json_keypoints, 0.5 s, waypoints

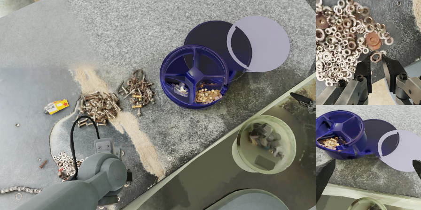R 295 -331 245, 77 20 -60, 25 -97 0, 100. L 321 213 54, 0 0 -100, -39 -92 0, 16. Camera 217 141 1009, 25 -14 -96, -48 -88 0
{"right": {"points": [202.3, -355.4, 316.6, 280.2, -273.1, 244.6, 310.3, -389.7, 244.6]}, "left": {"points": [321.5, 213.1, 173.6, 314.4, 197.0, 53.6, 328.4, 229.7, 53.6]}}

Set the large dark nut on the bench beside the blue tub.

{"left": {"points": [331.3, 27.0, 169.7, 326.8, 17.4, 49.7, 333.9, 36.1, 49.6]}}
